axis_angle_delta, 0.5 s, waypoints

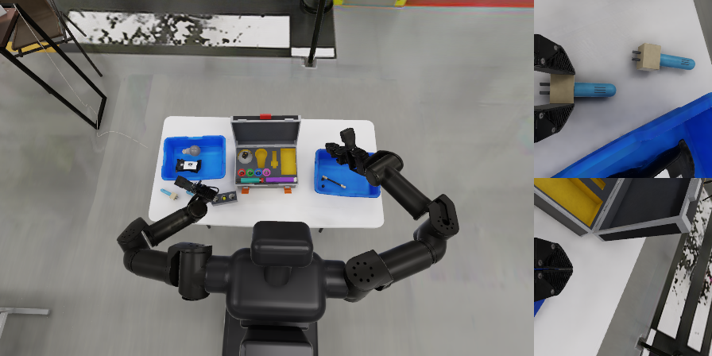R 569 -233 200, 61 37 -71, 52 -86 0, 0. L 348 391 25, 14 38 -92, 94 -35 0, 34. Camera 26 19 1330, 31 2 -95, 5 -100 0

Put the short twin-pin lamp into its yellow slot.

right position: 0.0 0.0 0.0
left position: -1.5 -4.4 7.5; rotation: -0.09 -0.66 -0.74 15.2; gripper: 2.0
